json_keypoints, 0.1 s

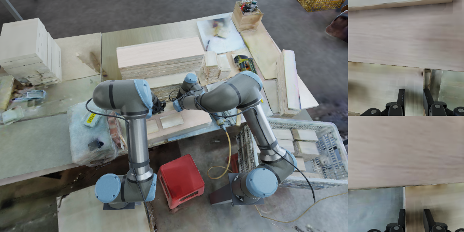R 628 3 36, -8 28 -96, -29 91 29, 26. L 590 129 36, 9 -28 -96, -29 91 -29, 26. Camera -111 49 1242, 47 -1 -88, -3 -100 0
{"right": {"points": [637.7, -30.8, 150.8, 634.4, -18.1, 29.4, 621.3, 23.6, 42.7]}, "left": {"points": [579.2, 162.6, 151.2, 583.6, 150.1, 29.7, 596.9, 108.2, 43.2]}}

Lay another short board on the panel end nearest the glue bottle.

{"right": {"points": [637.8, -27.1, 159.4, 634.1, -13.9, 38.1, 620.9, 27.5, 51.5]}, "left": {"points": [580.4, 160.4, 159.9, 584.8, 146.9, 38.6, 597.8, 105.6, 52.1]}}
